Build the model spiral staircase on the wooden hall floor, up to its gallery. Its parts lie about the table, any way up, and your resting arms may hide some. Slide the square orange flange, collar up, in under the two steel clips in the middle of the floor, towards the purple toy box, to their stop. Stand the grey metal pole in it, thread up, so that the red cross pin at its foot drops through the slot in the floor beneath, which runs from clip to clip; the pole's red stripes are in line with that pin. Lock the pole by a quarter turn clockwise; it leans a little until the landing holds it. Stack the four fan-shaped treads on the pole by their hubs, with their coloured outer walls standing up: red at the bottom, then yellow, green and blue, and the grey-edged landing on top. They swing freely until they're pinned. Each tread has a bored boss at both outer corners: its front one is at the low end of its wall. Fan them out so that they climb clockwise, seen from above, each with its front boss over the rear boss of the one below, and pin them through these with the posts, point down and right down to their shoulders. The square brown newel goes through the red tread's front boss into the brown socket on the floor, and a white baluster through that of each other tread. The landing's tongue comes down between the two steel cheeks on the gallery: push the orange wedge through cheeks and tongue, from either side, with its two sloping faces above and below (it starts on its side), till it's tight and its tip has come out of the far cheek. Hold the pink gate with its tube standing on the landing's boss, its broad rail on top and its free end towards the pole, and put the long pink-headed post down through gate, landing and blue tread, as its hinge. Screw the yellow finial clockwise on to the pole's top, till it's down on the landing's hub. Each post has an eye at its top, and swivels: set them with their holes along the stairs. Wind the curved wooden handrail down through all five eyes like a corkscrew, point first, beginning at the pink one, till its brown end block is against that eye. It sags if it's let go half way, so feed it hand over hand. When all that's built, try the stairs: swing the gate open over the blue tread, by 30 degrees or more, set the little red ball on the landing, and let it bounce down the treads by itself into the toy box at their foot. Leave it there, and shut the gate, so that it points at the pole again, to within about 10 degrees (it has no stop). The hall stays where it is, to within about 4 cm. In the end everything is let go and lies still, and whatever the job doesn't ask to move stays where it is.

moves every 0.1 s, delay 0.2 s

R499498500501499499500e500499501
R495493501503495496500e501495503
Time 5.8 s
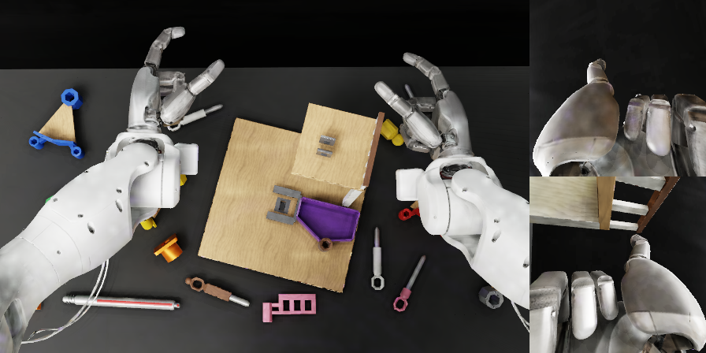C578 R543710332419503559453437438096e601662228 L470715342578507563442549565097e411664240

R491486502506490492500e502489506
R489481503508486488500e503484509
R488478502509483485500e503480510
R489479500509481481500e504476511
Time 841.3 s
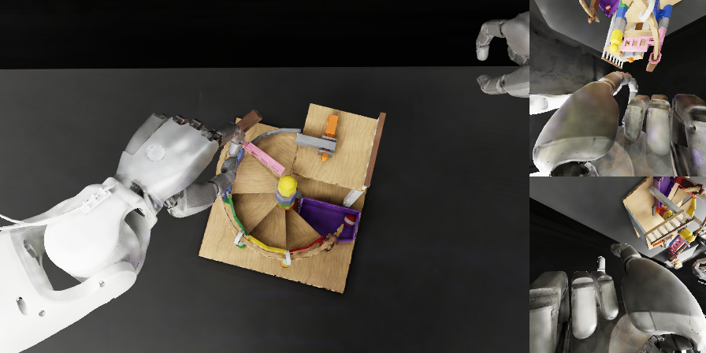C578 R571694331474596503491500400024e610629232 L483683298554581522505470595000e385642222

L461516536497497509500e502498504
L449517541496496510500e502498504
L440517542494495510500e502497505
L434514538492494509500e503497506
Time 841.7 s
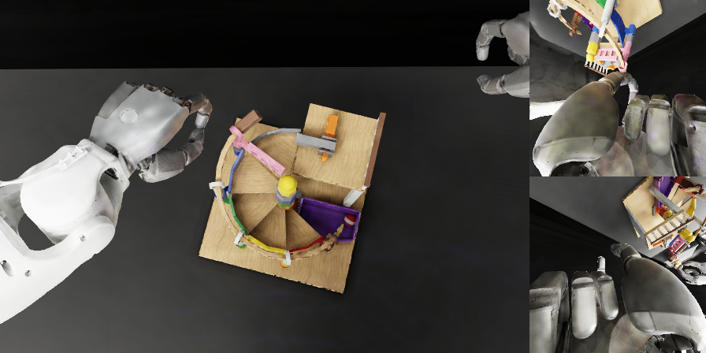C578 R571694331474596503491500400024e610629232 L467689312543588521505475597000e386641223

L432511532490494508500e503497505
L434507525490493506500e503497506
L440503518491493504500e502496504
L449501512492494502500e502497504
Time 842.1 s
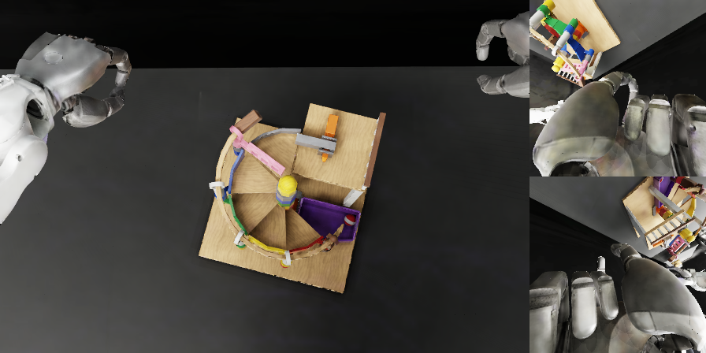C578 R571694331474596503491500400024e610629232 L437695327530595511497489599000e387640225

L463499507494496500500e501498503
L479499503497498500500e501499501
L493499501e500499500
hold
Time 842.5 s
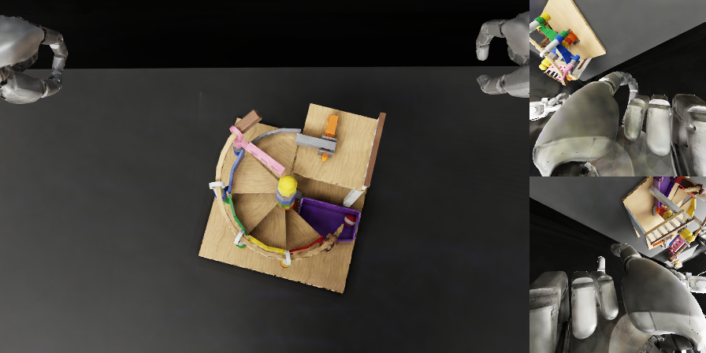C578 R571694331474596503491500400024e610629232 L421695330528596504490498600000e387639227

hold
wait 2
R489500500499500501500e497501503
R459501501499500505500e491503509
R424502497497500510500e484507517
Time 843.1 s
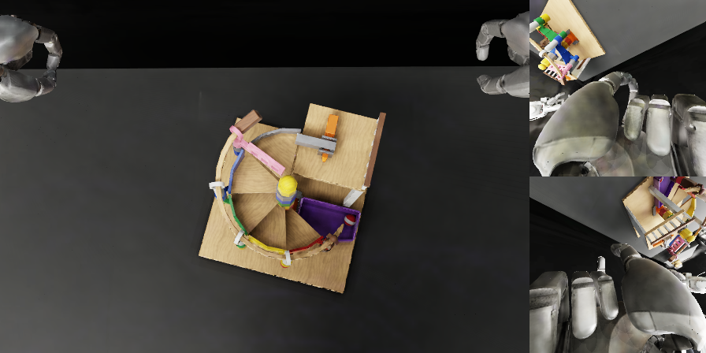C578 R569694331473596502490500400024e608630234 L420695330528596504490498600000e387639227

R400503488494501513500e478510521
R390503475491501514500e474512522
R392503462487500513500e472513521
R406502456485500510500e473513518
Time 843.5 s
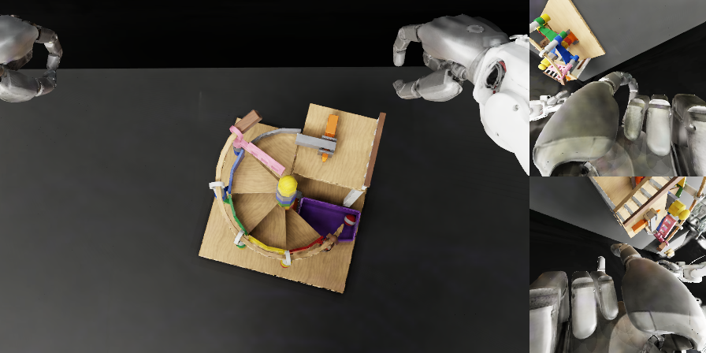C578 R529695326456590495489489401024e601633240 L420695330528596504490498600000e387639227

R428501459487500507500e478511513
R458501472492500504500e487506507
R485501489497500501500e495502503
R498500499
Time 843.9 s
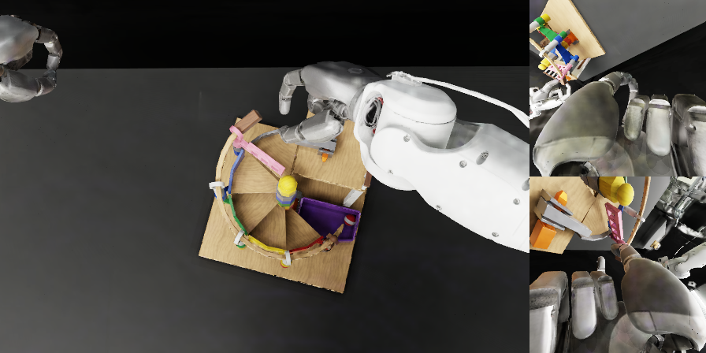C578 R498695310446582479492470405024e592637246 L420695330528596504490498600000e387639227

hold
hold
hold
R500501500500499500475
R500503499500499500475
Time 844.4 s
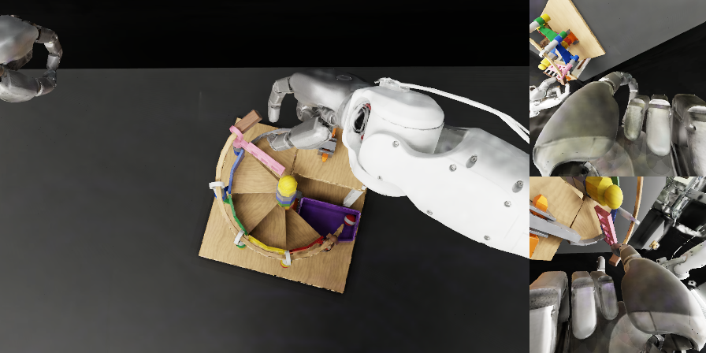C578 R497695310446582479492470405024e591637247 L420695330528596504490498600000e387639227

R500504499
R500504500
R500503500
R500503499
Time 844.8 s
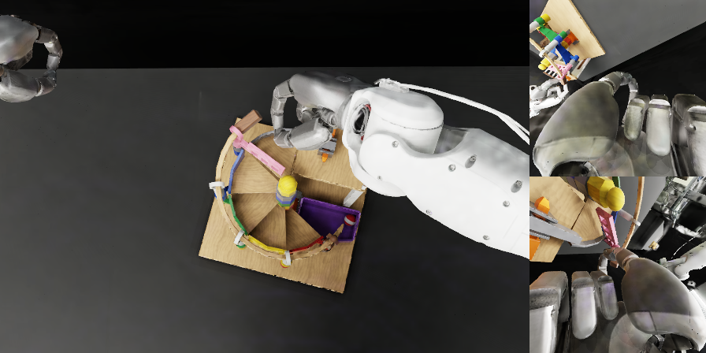C578 R497697310446581478492470405000e591637247 L420695330528596504490498600000e387639227

R501504499e499494501
R501504500e499493502
R500502501
R500503500
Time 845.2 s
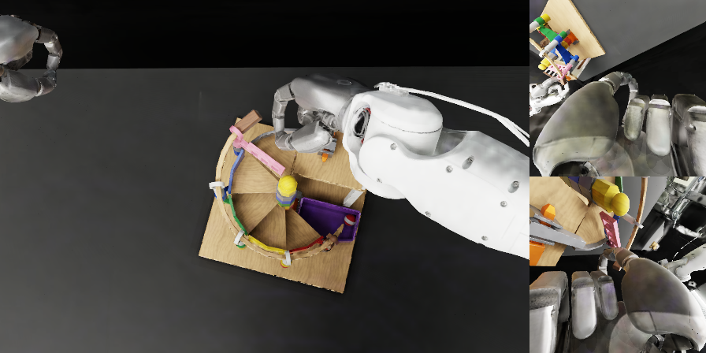C578 R498698309446582478492470405000e591637247 L420695330528596504490498600000e387639227

R500502500
R500502498
R499502497
R500502497
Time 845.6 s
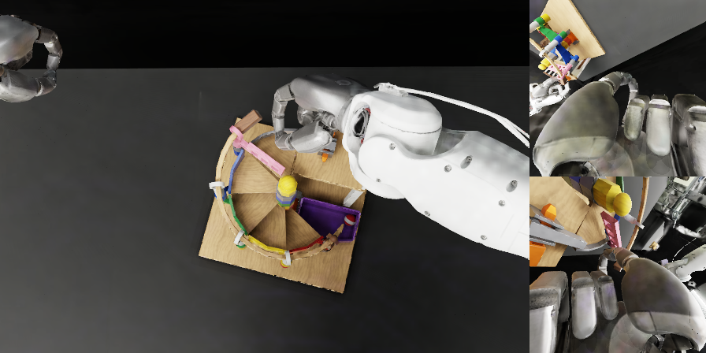C578 R498699309446581478492470405000e591637247 L420695330528596504490498600000e387639227

R500503497
R500503498500500501500
R500502498e500494501
R500502497e499492502
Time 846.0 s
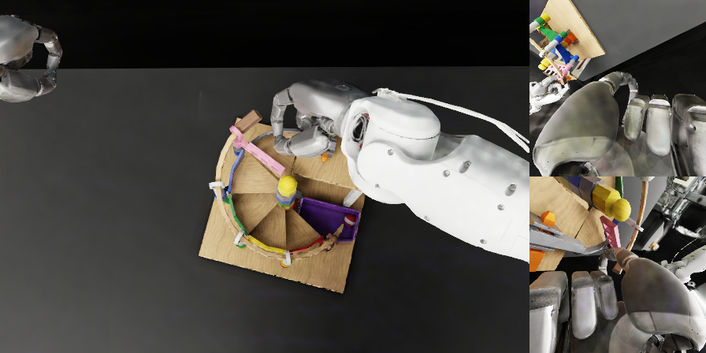C578 R498701308446581478493469405000e591636247 L420695330528596504490498600000e387639227

R499500497
R499501497
R500502498
R500502497
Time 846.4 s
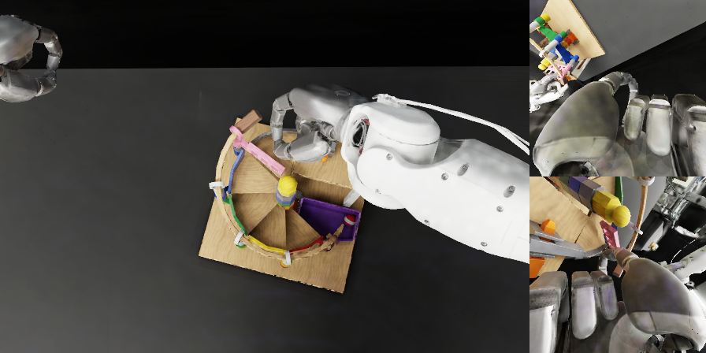C578 R497701306445581478493470405000e591635247 L420695330528596504490498600000e387639227

R500502497
R500502498
R500503497
R501503497
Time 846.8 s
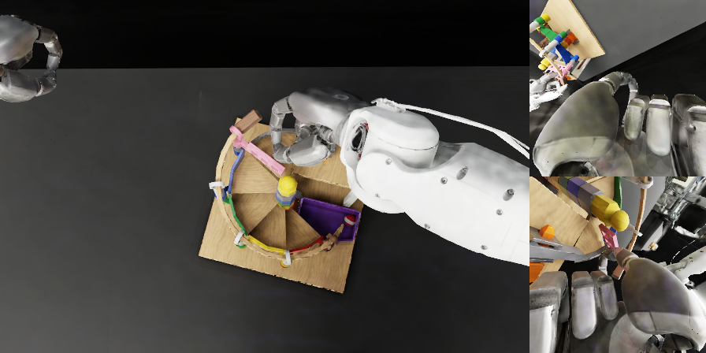C578 R497702305445581478493470405000e591635247 L420695330528596504490498600000e387639227

R500501498e499494501
R499500497e499493502
R498498497
R499500497
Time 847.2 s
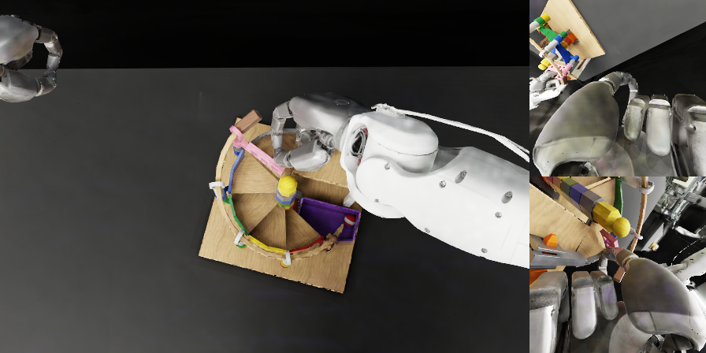C578 R497702304445581478493470405000e591635247 L420695330528596504490498600000e387639227

R499500497
R499500497
hold
hold
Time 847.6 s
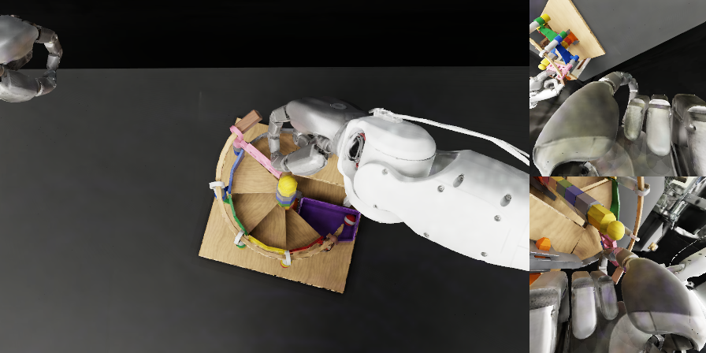C578 R496702302445581478493470405000e592634247 L420695330528596504490498600000e387639227

hold
hold
R502496502
R504492504
R503484502
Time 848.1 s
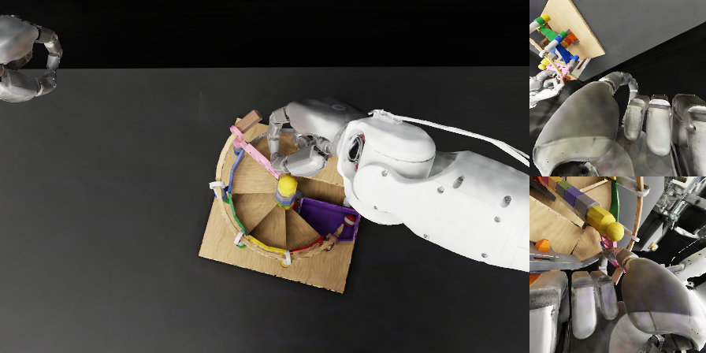C578 R496702303445581478493470405000e592633247 L420695330528596504490498600000e387639227

R501477500
R500485501
R500496501
hold
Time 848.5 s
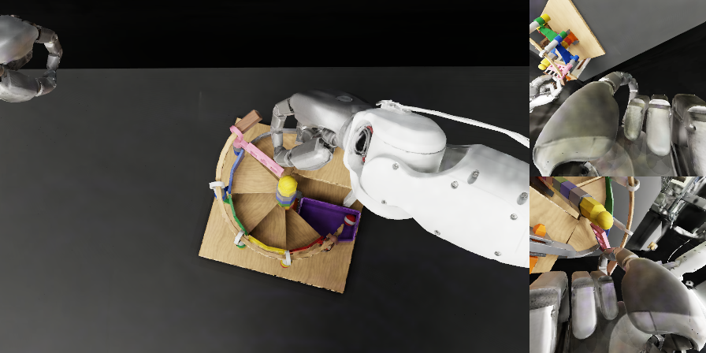C578 R497695303445581479493470405000e593631246 L420695330528596504490498600000e387639227

hold
R507500507502499500500e502500498
R529498526507499498500e509499494
R558496546513500495500e517498488
R583496554516500492500e523498483
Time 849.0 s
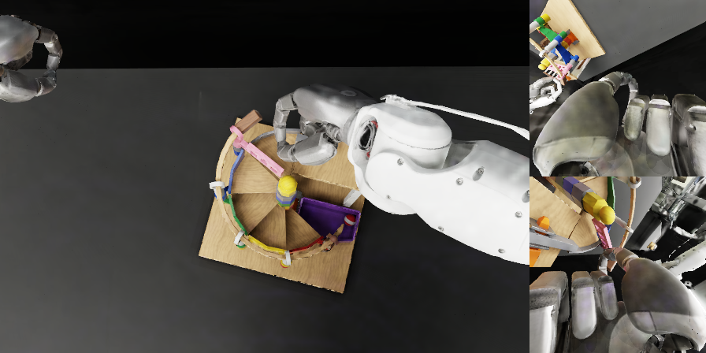C578 R503695308447583482493475404000e596630244 L420695330528596504490498600000e387639227

R602498549514499488500e525498480
R612500537510500485500e524497479
R609501522506501485500e521497479
R590501509503501488500e517498482
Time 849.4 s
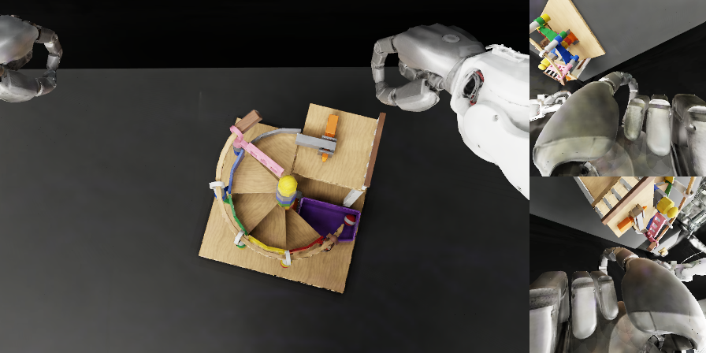C578 R545694329463593500492496400000e604630238 L420695330528596504490498600000e387639227

R555501502501501493500e510499489
R520500500e503500496
R503500500
hold
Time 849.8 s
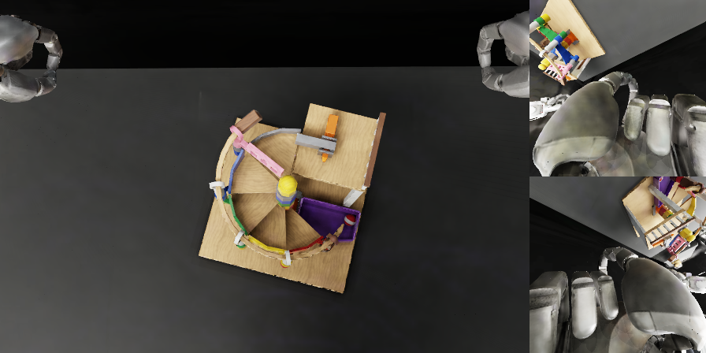C578 R571694331474597503490500400000e610629232 L420695330528596504490498600000e387639227

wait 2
R499500499500499500540 L500500500500499500540
R500500499500500500540 L500500500500499500540
R500500500500500500540 L500500500500500500540
R500500500500500500540 L500501500500500500540
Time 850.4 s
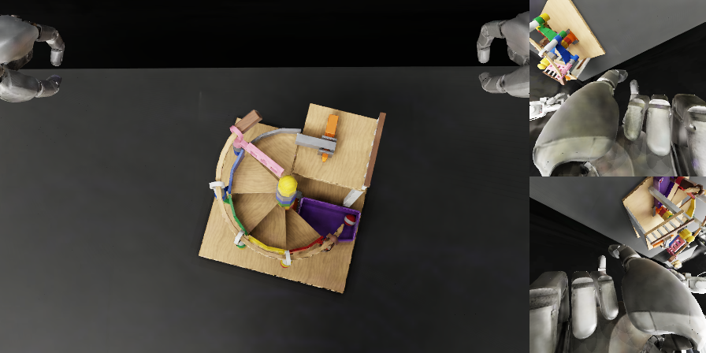C578 R571694331474597502491500400041e610629232 L421695330528596505490498599040e387639227

R500500500500500500540 L500500500500500500540
R500500500500500500530 L500500500500500500531
R500500500500500500515 L500500500500500500515
R500500500500500500505 L500500500500500500505
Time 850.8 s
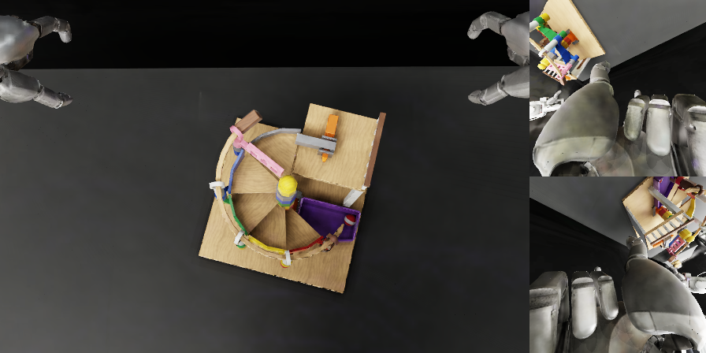C578 R570694331474597502491500400091e610629232 L421695330528596504490498599091e387639227

hold
hold
hold
hold
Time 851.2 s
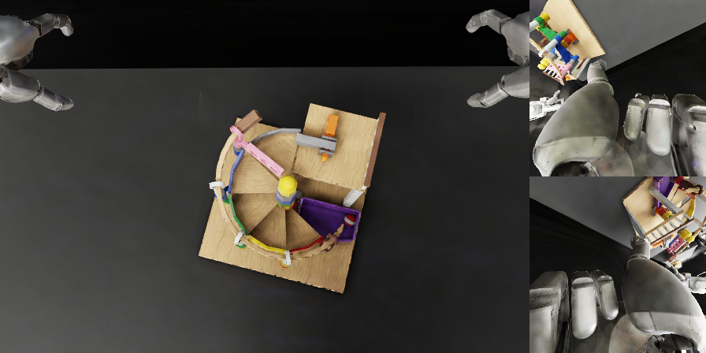C578 R570694331474597502491500400094e610629232 L421695330528596504490498599093e387639227

hold
hold
hold
hold
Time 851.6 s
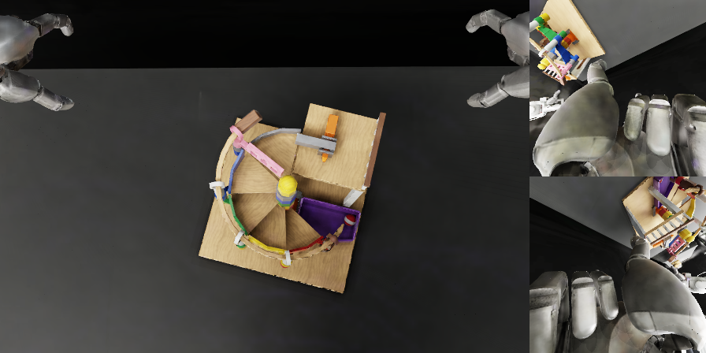C578 R570694331474597502491500400094e610629232 L421695330528596504490498599093e387639227

hold
hold
hold
hold
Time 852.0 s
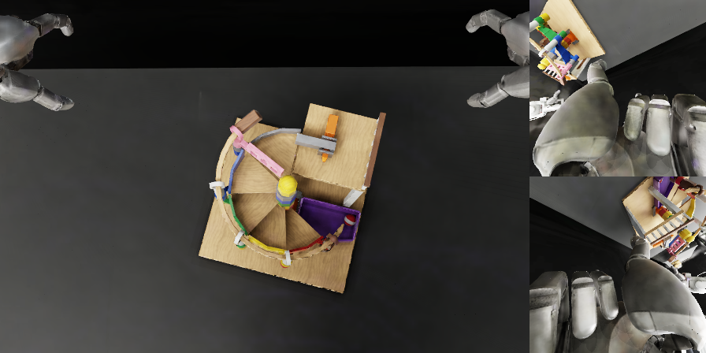C578 R570694331474597502491500400094e610629232 L421695330528596504490498599093e387639227

hold
hold
hold
hold
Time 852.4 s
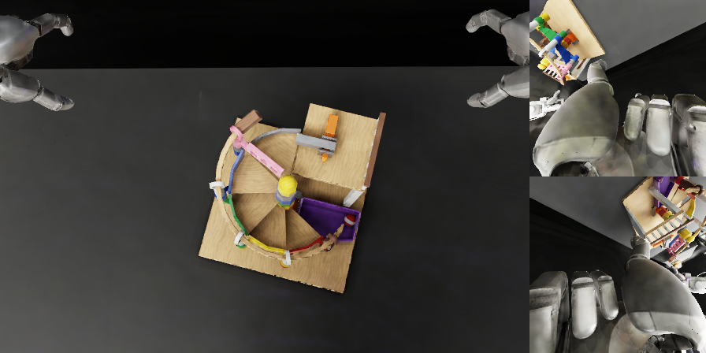C578 R570694331474597502491500400094e610629232 L421695330528596504490498599093e387639227

done
